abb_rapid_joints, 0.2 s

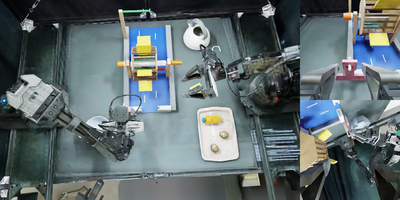R joints -2 -30 58 -51 -8 72, -23 -104 205, -9 91 -41, -92 8 38, 64. L joints -35 26 11 46 95 -139, -58 122 97, 88 -2 -48, -2 -100 0, 45. Camera -316 27 970, 32 -1 -95, -6 -100 -1
T_ROB_R: MoveAbsJ [-1.5,-29.5,57.8,-51.0,-7.7,72.5], vmax, fine, tool0;
T_ROB_R: g_MoveTo 64.4;
T_ROB_L: MoveAbsJ [-35.3,26.2,10.5,46.5,95.4,-139.5], vmax, fine, tool0;
T_ROB_L: g_MoveTo 44.8;

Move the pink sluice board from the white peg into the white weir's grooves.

T_ROB_L: MoveAbsJ [-35.4,26.2,11.3,46.6,95.1,-139.6], vmax, fine, tool0;
T_ROB_L: g_MoveTo 44.5;
